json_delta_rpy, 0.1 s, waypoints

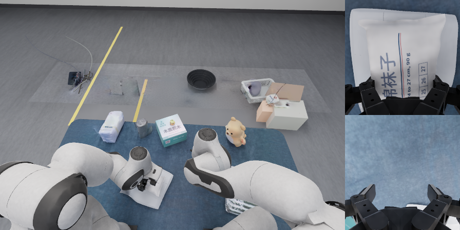R 304 -132 160, 0 0 -100, -95 30 0, 85. L 264 135 64, 0 0 -100, -95 31 0, 72. Camera -81 -17 1072, 63 3 -78, 5 -100 0

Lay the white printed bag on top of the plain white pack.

{"right": {"position": {"x": 0.6, "y": -3.6, "z": 1.3}, "rotation": {"roll": -0.1, "pitch": -0.1, "yaw": 0.9}}, "left": {"position": {"x": 1.8, "y": -0.5, "z": -5.8}, "rotation": {"roll": 0.0, "pitch": 0.2, "yaw": 0.8}, "grip": 0.38}}
